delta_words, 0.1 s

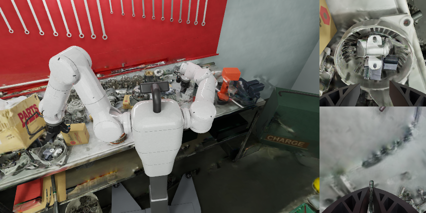R 209 892 1234, 1 97 23, 50 -20 84, 3. L -588 787 651, -37 93 4, -3 3 -100, 39. Camera 958, 0 65 76, 100 0 0

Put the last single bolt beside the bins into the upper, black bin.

R left 6 up 55 near 3 ccw 1 tipleft 1 close 3 L right 0 open 1
